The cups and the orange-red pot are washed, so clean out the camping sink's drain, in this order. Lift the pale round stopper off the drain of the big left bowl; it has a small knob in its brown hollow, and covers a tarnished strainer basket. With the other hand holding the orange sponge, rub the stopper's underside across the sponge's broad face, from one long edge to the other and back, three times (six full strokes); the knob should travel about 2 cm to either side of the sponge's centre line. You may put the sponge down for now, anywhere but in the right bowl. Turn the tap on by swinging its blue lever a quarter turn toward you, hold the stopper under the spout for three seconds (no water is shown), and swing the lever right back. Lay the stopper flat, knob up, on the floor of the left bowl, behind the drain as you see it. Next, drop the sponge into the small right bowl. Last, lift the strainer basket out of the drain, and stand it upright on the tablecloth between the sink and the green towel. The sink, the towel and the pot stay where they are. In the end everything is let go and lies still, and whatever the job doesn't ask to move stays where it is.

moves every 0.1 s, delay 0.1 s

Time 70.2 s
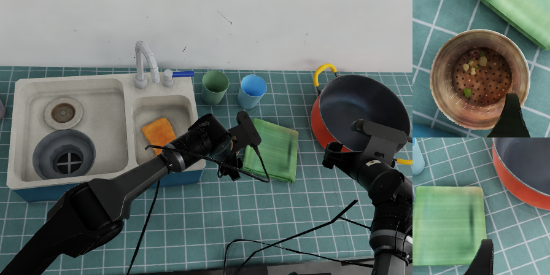C563 R601659326516577562597500475084 L541693334540591513536497407058

L486470500503500497513
L489476502503500497500
L490481502502500498500
L492485503
L493488503502500499500
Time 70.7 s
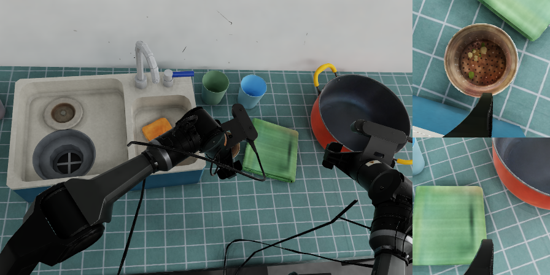C563 R601659326516577562597500475084 L537680332543589515536498407080

L493492503
L492494503
L493494503501500499500
L492493503
L493492503
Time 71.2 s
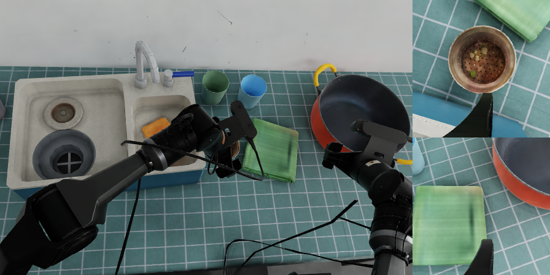C563 R601659326516577562597500475084 L536677331544589515535499407080

L495493504
L495497504
L495499504
L496500504
L496501504
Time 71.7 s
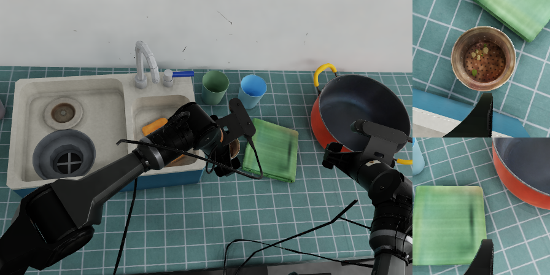C563 R601659326516577562597500475084 L535675331545588516536499407080

L496501503
L497501503
L498500502
L499499502
hold
hold
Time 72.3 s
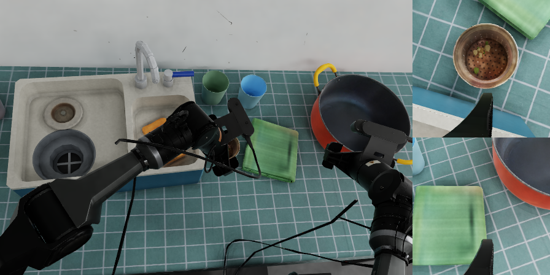C563 R601659326516577562597500475084 L534675332544588516536499407080

hold
hold
hold
hold
hold
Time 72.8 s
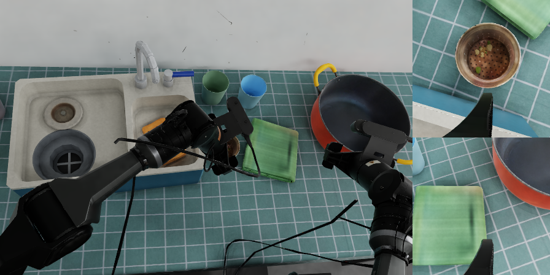C563 R601659326516577562597500475084 L534675332544588516536499407080

hold
hold
hold
hold
hold
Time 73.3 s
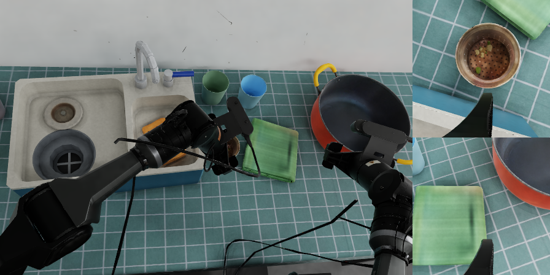C563 R601659326516577562597500475084 L534675332544588516536499407080

hold
hold
hold
hold
hold
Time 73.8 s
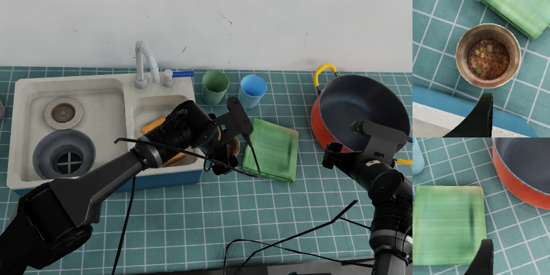C563 R601659326516577562597500475084 L534675332544588516536499407080

done
